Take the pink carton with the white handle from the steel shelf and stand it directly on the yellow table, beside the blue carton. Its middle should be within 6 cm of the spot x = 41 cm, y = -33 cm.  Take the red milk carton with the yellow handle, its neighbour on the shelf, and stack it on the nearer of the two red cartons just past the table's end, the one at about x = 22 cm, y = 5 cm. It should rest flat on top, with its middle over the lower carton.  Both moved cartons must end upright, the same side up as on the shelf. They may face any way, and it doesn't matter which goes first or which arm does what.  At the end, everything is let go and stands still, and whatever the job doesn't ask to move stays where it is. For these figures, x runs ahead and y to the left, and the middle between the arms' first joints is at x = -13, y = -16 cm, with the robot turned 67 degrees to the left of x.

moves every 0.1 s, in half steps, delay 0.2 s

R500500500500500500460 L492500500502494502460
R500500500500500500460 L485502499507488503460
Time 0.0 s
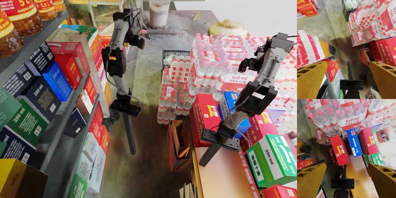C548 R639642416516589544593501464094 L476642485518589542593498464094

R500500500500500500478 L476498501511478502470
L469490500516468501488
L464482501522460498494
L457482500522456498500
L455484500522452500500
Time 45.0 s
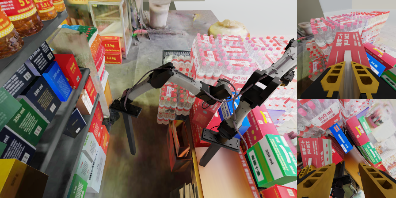C548 R665647404521594527579500439051 L614682424558536573577504436009

L507450525507474472492
L496466523508476478492
L490484522507480484492
L488492521506480487492
L483518519505482495491
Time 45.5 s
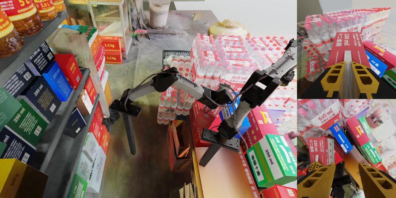C548 R665647404521594527579500439051 L617689423558536573577504436010

L483544516502486502491
L480562514501488506491
L480576512500490510491
L480574512502488510491
L477582506503490514491
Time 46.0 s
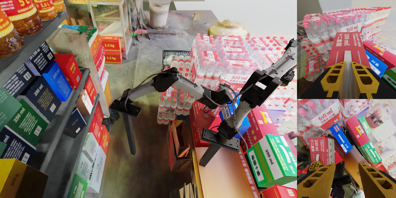C548 R665647404521594527579500439051 L617691424558537572577503436010

L476588501503492516492
L475592495504496520492
L474598493502496522492
L474602493502498522492
L472608491503498524492
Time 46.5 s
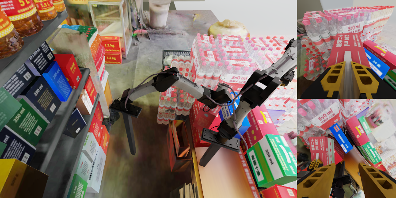C548 R665647404521594527579500439051 L617692426557538573578502438009

L472614491501498526492
L472620491501500526492
L471622489501500526492
L469622490501500528492
L469622490501500528492
L470622492501500528492
L471622489501500528492
L471622489501500528492
L471622489501500526492
L471622489501500528492
L469622490501500528493
L471622489501500528493
L471622489501500528493
L471622489501500528493
L471622489501500528493
L471622489501500528493
L472620491501500528493
L474618491501502528493
L478616490501504528493
L478616490501504528493
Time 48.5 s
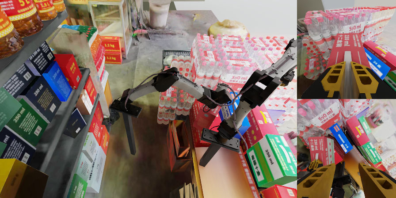C548 R665647404521594527579500439051 L616692426555538574580501440008

L478616492501506528493
L480616492501506528493
L478616492501506528493
L478616492501506528493
L478616492501506528493
L478618492501506528493
L478616492501506528493
L478616494499506529493
L478616494499506529493
L480614494499506529493
L480614494499506529493
L480614494499506529493
L480614494499506529493
L480614492499506529493
L480612494499506527493
L480610494499506527493
L480610494499506527493
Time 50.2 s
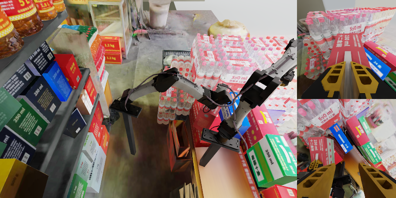C548 R665647404521594527579500439051 L615692426555537575580501440008

L480610494499506527493
L480610494499506527493
L482610493499506527493
L482610493499506527493
L482608493497506527493
L482608493497508527493
L484608493497508527493
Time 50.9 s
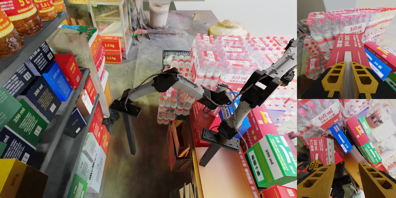C548 R665647404521594527579500439051 L615692426554536576581502441008

L482608493497508527529
L482608493497508527529
L484610493495510527519
L489610496493510528500
L489610498491512528500
L491608498491512526500
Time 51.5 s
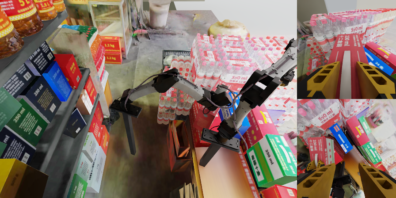C548 R665647404521594527579500439051 L614692425553534578582503443035

L491608498491512526500
L491610498491512526500
L494590503492510522500
L497570507493508518500
L500550512494506513500
L503532518494504509500
L505534515494506509500
L505534513494506509500
L498514502493508507500
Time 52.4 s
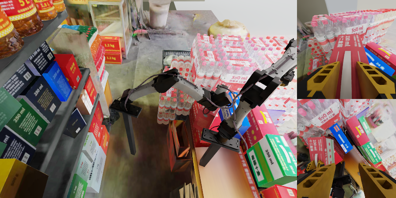C548 R665647404521594527579500439051 L614692426552533578582504443035

L492492491493508507500
L477470486493506507500
L465448476491508506500
L474456481490508500500
R484502499496500503500 L464454495487506496500
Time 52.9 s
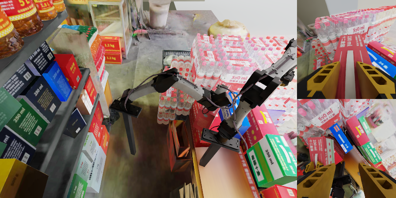C548 R665647404521594527579500439051 L610688424550534580582511444035

R469504498494498503500 L451466507488504500500
R463504497493500503500 L449478512488504502500
R449506502493500503500 L446474516487504498500
R436506504493502503500 L439476522487502496500
R436504504494504503500 L440480526487502496500
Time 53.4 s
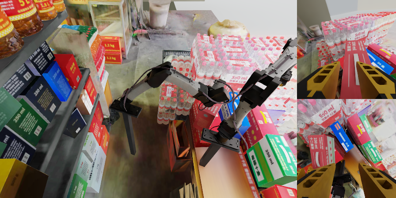C548 R661648405518595525580500440051 L601676423551532580582509444035

R432508505494506503500 L439482532485500497500
R430514505493508503500 L435488541485500499500
R424520506491508504500 L431492544487498498500
R428524508493510503500 L427494546487498498500
R432526509494510503500 L426494551487496498500
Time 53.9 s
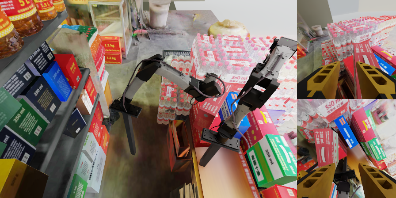C548 R646651409515597521582500443051 L588668427550531581584507446035

R437526512494512501500 L426496551488498500500
R440530516496512501500 L426498551486498501500
R442536515496512501500 L424502551486498503500
R445538512496512503500 L428506548487498505500
R448546514494510503500 L430512550485500507500
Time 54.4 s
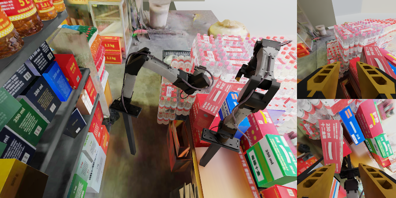C548 R632658414512598515582499443051 L572661436546530583587505450035

R450554516491510504500 L432514550485500507500
R452560515488510502500 L434516549483502505500
R456564516488510502500 L436516551483502507500
R461568518488508502500 L437518553485502509500
R464566515490508502500 L441520552485502509500
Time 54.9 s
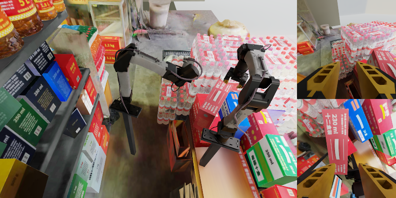C548 R621668418509599511581499442051 L557655446541530586590502456035

R470566512490506502500 L443524554485502509500
R473570507493506503500 L443524556485502509500
R476564505493506503500 L453528550486502511500
R480568500492504502500 L456526549485502509500
R484570499494504501500 L460528548485504509500
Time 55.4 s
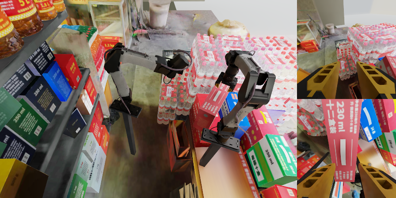C548 R615681422507599508580499440051 L544650458534530589593501464035

R486558492492504502500 L470532536485506509500
R491552485490502502500 L479532528487508507500
R494548489494502501500 L486536523487510507500
R493550487492502502500 L486536525487508507500
R493536487492502502500 L495536515487510505500
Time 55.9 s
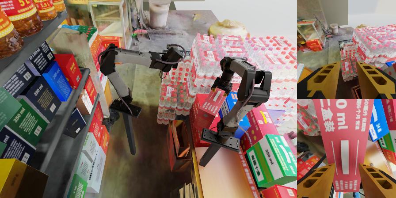C548 R613691423507600506580498440051 L536648466529531591595502469035

R493532487494500501500 L498536513486510503500
R494528489 L498536513486512503500
R493530487494500501500 L496536513486510503500
R493530487492500502500 L500536508487512505500
R494524489494502503500 L507536503487512505500
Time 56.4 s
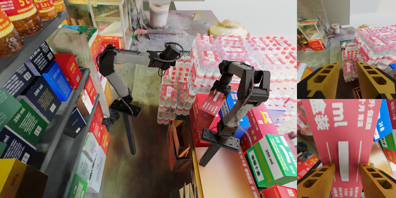C548 R613695422507600505579498439051 L533647470527531591596502471035

R495516493 L511536502487512505500
R497512494498502502500 L513534502487512505500
R497508496 L515532501489510504500
R497508496 L515532501489510504500
R497510496 L513532502487510505500
R495508497 L513532502487510505500
R495508497 L515532501488510502500
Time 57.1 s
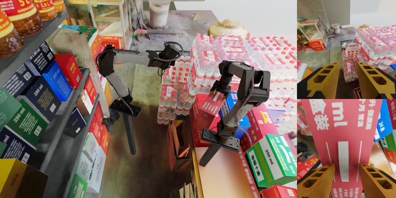C548 R613695422507600506579498439051 L533647470527531591596503471035

R497508496 L515528501488510500500
R497508496 L515530501488510502500
R497510496 L515530501488510502500
R495510497 L515530501488510502500
R495510497 L515530501488510500500
R497508496 L515530501488510500500
R497510496 L515528501488510502500
R495510497 L515528501488510502500
R495510497 L515528501488510502500
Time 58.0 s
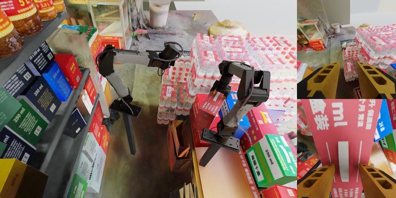C548 R613695422507600506579498439051 L533648470527532591596503471035

R497510496 L515528501488510502500
R497508496 L515528501490510502500
R497508496 L515528501490510502500
R495510497 L515528501490510502500
R495508497 L512528500488510502500
R497508496 L512528500488510502500
R497510496 L513528502488510502500
R495508497 L512528500490510502500
R495508497 L512528500490510502500
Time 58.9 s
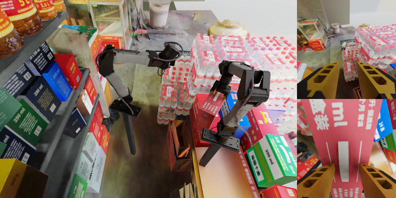C548 R613695422507600506579498439051 L533648470527532591596503470035

R497510496 L512528500490510502500
R497510496 L512528500490510502500
R497508496 L512528500490510502500
R495510495498502502460 L512528500488510502500
R495508497498502502460 L512530500488510502500
R495514493496502503470 L512528498490508502500
R498514490494502501486 L512526498491508504500
R498514490494502501490 L510526498491508504500
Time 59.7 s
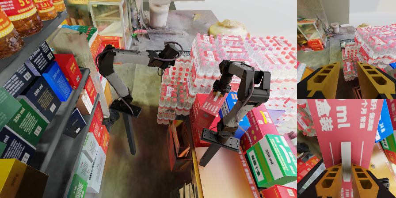C548 R613695423506599508580500439011 L533648471528532590595502470035

R498514490494502501492 L510526498493508503500
R498514490494502501493 L510524498492508502500
R498514490494502501493 L510524498493506503500
R498514490494502501493 L510526498493506503500
R498514490494504501493 L510524498492506502500
R498514490494504501493 L510524498492506502500
R498514490494504501493 L510524498492506502500
R498514490494504501493 L510524498492506502500
R498514490494504501493 L510524498492506502500
R502500498500504500493 L510524498492506502500
R503484506506504499493 L508522498492506502500
R507470513511504496493 L504518499494504501500
R510456520517504495493 L502514500
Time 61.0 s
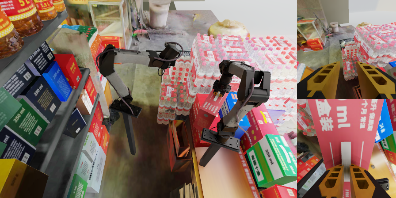C548 R613695423507599508580499440008 L535649470529534589595502468035

R510456520517504495493 L500512498
R508458521517504495493 L498510500
R508458521517504495493 L498510500
R508458521517504495493 L498510500
R508458521517504495493 L498510500
R508458521517504495493 L498510500
R510458520517504495493 L498508498
R510458520517504495493 L500506498
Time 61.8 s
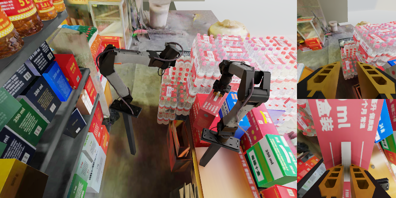C548 R613695423507599508580499440008 L535650470530535589594502467035

R508458521517504495493
R508458521517504495493
R509452525519502494492
R508444531523500494492
R508446531523500494492
R510446531523500494492
R510446531523500494492
R510446529523500494492
R510446531523500494492
R510446529523500494492
R510446529523500494492
R510446529523500494492
R508444531523500494492
R508444533525500493492
R510444533523500494492
R510444533523500494492
R508444533523500494492
R508444533523500494492
R508444533523500494492
R508444533523500494492
R510444533523500494491
R510446533523500494492
R509432535527500493491
R509418539531500494491
R510412541531500494491
R508404541533500494491
R508398541533500494491
R508396539533500494491
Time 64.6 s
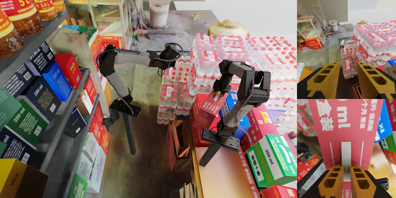C548 R613693423507599508580499440010 L535651470530536588594502467035

R509388537533500494491
R509382535533500494491
R511376535531498494491
R512376532532498496491
R517380533526496497491
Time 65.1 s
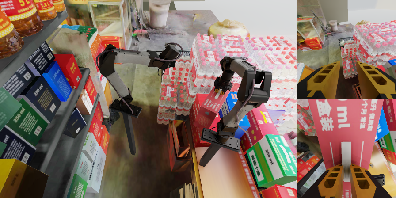C548 R613687423507600507580499440010 L535651470530536588594502467035

R519388533522494498491
R540392529522494498491
R560402527520492498491
R579418521520490496491
R588430514519488492491
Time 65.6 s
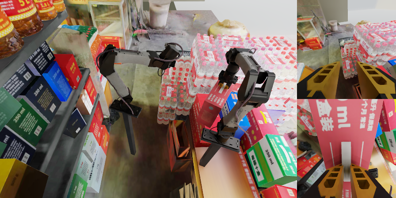C548 R618674423505600508580501439010 L535651470530536588594502467035

R572442513517486493491
R569444507517484493491
R570444505517484495491
R563444508520484496491
R569442507521484494491 L487490509500498498500
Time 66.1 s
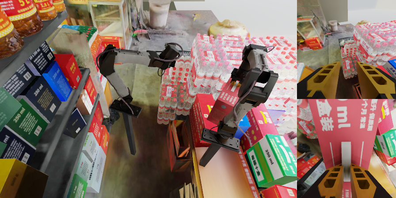C548 R634670420506600508580500440010 L535651470530536588594502467035

R576442504521482494491 L476480515500494498500
R576442502523482494491 L471472518501492496500
R574446492521478492491 L462456526502490491500
R573448486520474490491 L455442529504488487500
R570450485520472490491 L453438531504486487500
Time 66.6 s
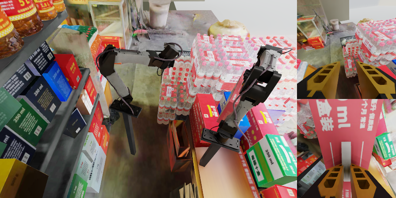C548 R649669415506599509582500442010 L531652473525538589595505471035

R567450479520470490491 L453434531506486487500
R567450475520468490491 L451434534506484487500
R563448476522466490491 L449434532506484487500
R558450471522464490491 L447434531506484487500
R555450467522462488491 L444434529508484486500
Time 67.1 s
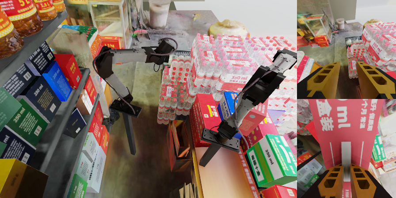C548 R663669403505600508587500450010 L520648480515538591598505482035

R549450468522462488491 L444436527508484488500
R527454460522464488491 L444436525506484491500
R508458456522466488491 L443438523506482491500
R491464451520466490491 L443438523508482490500
R479464467521470492491 L458442514510488490500
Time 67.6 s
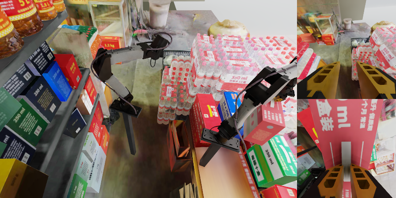C548 R672670389504600509593499463010 L509644486503539592600504495035

R472468463520470490491 L450442514510484490500
R475466456522472488491 L438440514509480492500
R479464455524472485491 L432438515511476492500
R484468450521472482491 L429438510513474491500
R488476445519472482491 L424440506513474491500
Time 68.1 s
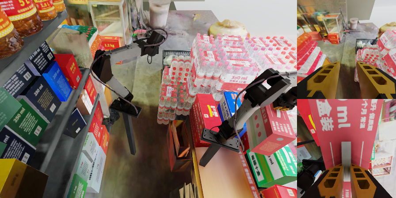C548 R672673375500600510596503473010 L499641489492539592600505507035

R486480450519472482491 L423442504513472491500
R487488452517472484491 L425442500513472491500
R487494456517472484491 L426446498513472491500
R488494459517472482491 L426448496514474489500
R488508470517476482491 L426448494514474489500
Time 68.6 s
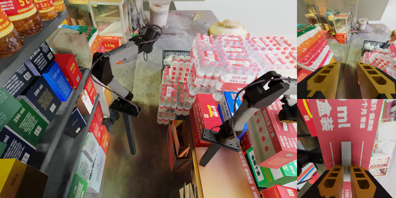C548 R671677358500599510598502482010 L485638491477538589597506523035

R488522478517478482491 L425450490513472491500
R487528486517482484491 L431452491513474493500
R485532499518484488491 L423450490515470493500
R486534511519488490491 L410450487515466493500
R487540517519490492491 L403450482515462495500
